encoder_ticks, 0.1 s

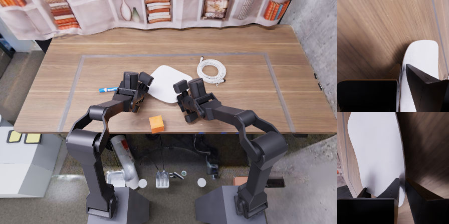R joints 24 113 62 7 -11 85, 442 -20 39, 58 47 -67, -58 -34 -74, 5. L joints -11 115 66 7 4 -69, 503 138 35, 71 -22 -67, 53 -46 71, 6. Camera -23 29 775, 48 -1 -88, -1 -100 0
2316,3328,2757,2130,1917,3018,5,1921,3360,2797,2133,2097,1262,6

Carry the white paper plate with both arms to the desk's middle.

2317,3343,2772,2101,1922,3013,0,1915,3370,2816,2100,2082,1259,0
